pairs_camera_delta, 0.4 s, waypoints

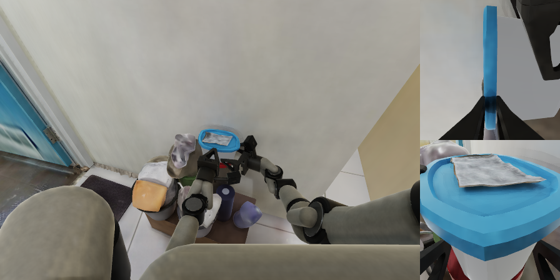R 71 53 805, -85 -27 46, 52 -60 61, 82. L 14 42 736, 25 -69 67, -1 69 72, 11. Base. Camera 1126, 1 -70 -72

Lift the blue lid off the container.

R: position x=+0 y=+4 z=+4 rotation rx=+0.2 ry=-0.2 rz=-0.1 grip=-9 | L: position x=+0 y=-4 z=-4 rotation rx=-0.1 ry=-0.1 rz=+0.0 grip=-11 | base forward=+0 left=+0 turn_left=+0.0
